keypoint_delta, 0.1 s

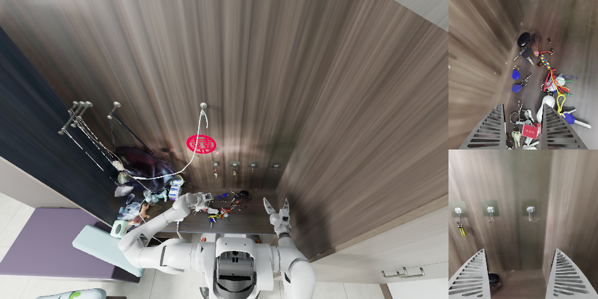R 299 1106 473, 3 34 94, 100 3 -4, 119. L -112 1291 550, 33 87 37, 26 29 -92, 69. Camera 1446, -1 79 62, 100 1 0

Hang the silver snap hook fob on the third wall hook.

L512498531472507499500506489
